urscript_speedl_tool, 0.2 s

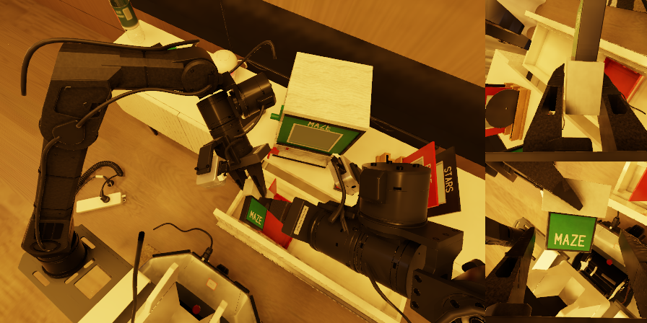R 65 380 67, -53 73 43, 75 64 -17, 69. L 27 422 110, 42 56 -72, -78 63 3, 22. Camera 919, 0 92 38, 100 0 0

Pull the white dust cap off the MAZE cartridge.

speedl(in_tool([0.006, -0.007, -0.014, -0.09, 0.66, -0.01]), a=5) # right
rq_move(84) # right
speedl(in_tool([0.000, 0.000, 0.000, 0.00, 0.00, 0.00]), a=5) # left
rq_move(255) # left
